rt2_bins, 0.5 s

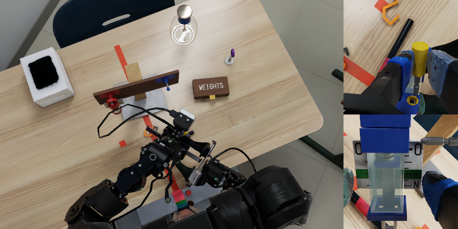R 194 -50 86, 82 58 -3, 50 -68 54, 51. L 216 -79 155, 24 -49 -84, -82 -57 10, 11. Camera 76 21 1105, 21 -9 -97, -39 -92 0

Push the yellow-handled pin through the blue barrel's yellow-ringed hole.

0 128 128 128 128 128 128 153 126 131 127 128 126 125 255
